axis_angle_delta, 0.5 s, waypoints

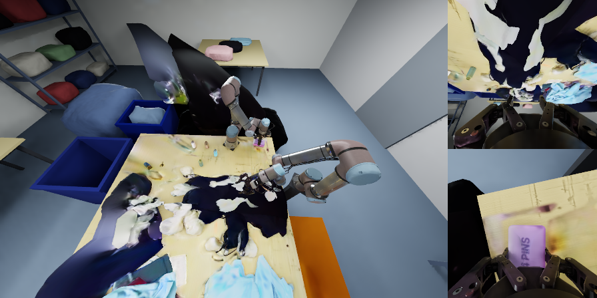R -189 -145 28, 0 0 -100, 93 36 0, 80. L 463 -25 273, 67 -54 -51, 63 78 1, 66. Camera 751 66 1152, -46 -34 -82, -59 80 0

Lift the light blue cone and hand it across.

right position: 0.0 -0.2 4.5; gripper: 8.8
left position: 0.0 0.0 0.0; gripper: 6.6
